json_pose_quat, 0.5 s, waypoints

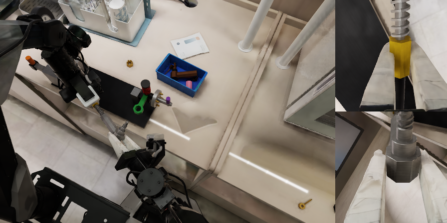R 248 218 96, 42 90 -11, 55 -35 -76, 28. L 310 340 81, -9 -28 -95, -91 42 -4, 17. Camera 145 13 695, 35 17 -92, 44 -90 0
{"right": {"position": [0.248, 0.218, 0.096], "rotation": [0.561, -0.739, -0.102, -0.359], "gripper": 0.028}, "left": {"position": [0.310, 0.340, 0.081], "rotation": [0.117, 0.529, -0.835, 0.096], "gripper": 0.017}}

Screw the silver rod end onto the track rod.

{"right": {"position": [0.249, 0.219, 0.102], "rotation": [0.658, -0.713, 0.213, -0.111], "gripper": 0.000}, "left": {"rotation": [0.117, 0.529, -0.835, 0.095], "gripper": 0.000}}
